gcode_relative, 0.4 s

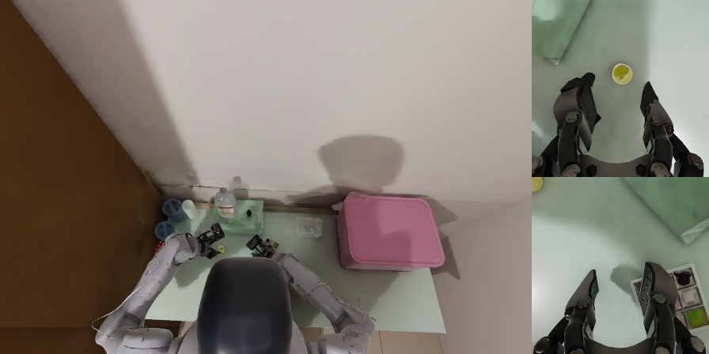R 398 -6 22, 43 55 -72, 75 -66 -6, 49. L 390 184 72, 24 -44 -87, -83 -55 5, 47. Camera 79 -36 1306, 49 0 -87, 3 -100 2

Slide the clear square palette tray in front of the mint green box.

T1 G91 G1 X-3.2 Y51.1 Z-0.4 A0.3 B0.2 C-1.0 S48.4
T2 G91 G1 X-4.2 Y11.9 Z8.1 A-3.5 B1.8 C9.3 S48.3
